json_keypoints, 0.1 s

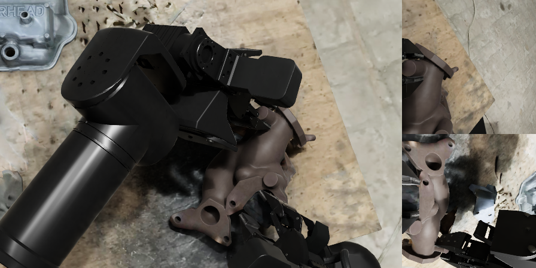R 209 6 100, 69 25 -68, 67 -58 46, 32. L 348 -7 91, -14 -66 -74, -93 34 -12, 23. Camera 151 180 851, 21 -13 -97, -3 -99 12
{"right": {"points": [126.3, -24.4, 181.1, 191.8, 21.2, 87.7, 226.8, -9.4, 111.9]}, "left": {"points": [365.1, 72.3, 179.6, 328.3, 0.5, 88.3, 368.1, -13.8, 93.5]}}

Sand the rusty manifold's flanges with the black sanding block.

{"right": {"points": [127.0, -19.0, 176.4, 202.9, 17.1, 90.1, 216.2, 5.4, 99.3]}, "left": {"points": [365.1, 72.5, 179.6, 338.7, -3.1, 89.6, 357.4, -9.8, 92.0]}}
